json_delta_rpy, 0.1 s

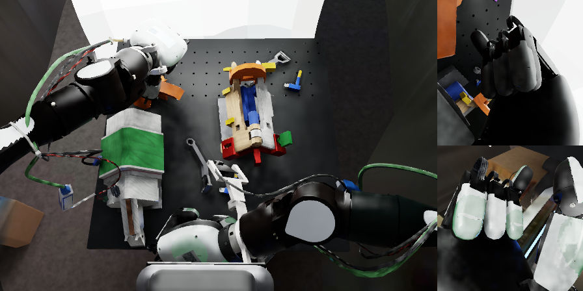R 244 47 100, 8 -1 -100, 41 -91 4, 28, tips 40 98 68, 43 47 77, 23 76 1, 39 72 -12, 53 71 -25. L 559 149 68, -10 -22 -97, 91 -42 0, 49, tips 32 -110 78, 36 -38 86, 15 -76 10, 30 -76 -4, 44 -76 -15. Camera 144 0 700, 39 3 -92, 2 -100 -3

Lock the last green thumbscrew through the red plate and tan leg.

{"right": {"position": {"x": 1.8, "y": 6.9, "z": -2.8}, "rotation": {"roll": 2.3, "pitch": -2.7, "yaw": 2.4}, "grip": 0.25}, "left": {"grip": 0.48}}
